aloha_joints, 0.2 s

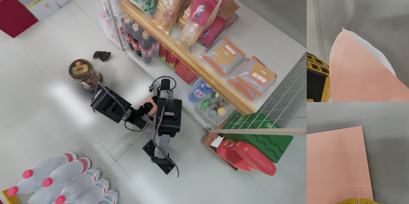R joints 40 128 67 -24 -15 -42, 262 27 30, -10 28 -96, 98 -11 -13, 0. L joints -79 121 25 32 -48 29, 178 11 50, 79 -13 -59, -59 3 -80, 56. Camera 83 -112 939, 16 15 -98, 71 -70 1
[-1.372, 2.121, 0.437, 0.558, -0.842, 0.502, 0.60, 0.690, 2.238, 1.177, -0.410, -0.270, -0.733, 0.00]

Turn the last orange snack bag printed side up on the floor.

[-1.390, 2.199, 0.395, 0.698, -0.961, 0.531, 0.53, 0.691, 2.243, 1.176, -0.418, -0.270, -0.734, 0.00]
